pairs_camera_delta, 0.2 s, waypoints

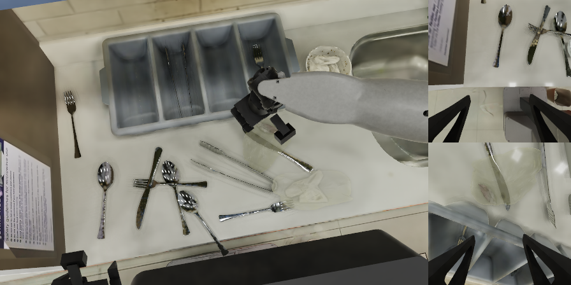R 103 -77 931, -2 14 99, -80 60 -10, 75. L -268 287 834, -9 -30 95, 99 -16 4, 89. Camera 991, 0 -29 -96

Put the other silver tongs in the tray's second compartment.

R: position x=-9 y=+48 z=-3 rotation rx=+0.2 ry=-4.1 rz=-8.2 grip=+1
